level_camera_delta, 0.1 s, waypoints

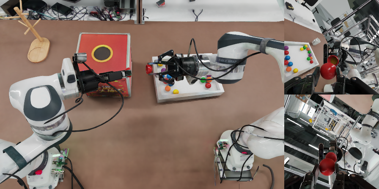R 46 560 339, -98 -14 -17, 7 52 -85, 33. L -49 548 312, 89 25 39, 41 -81 -42, 35. Camera 1027, 2 92 38, 100 -2 0

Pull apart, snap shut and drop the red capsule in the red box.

R496502500500499500467 L502501502500501500466
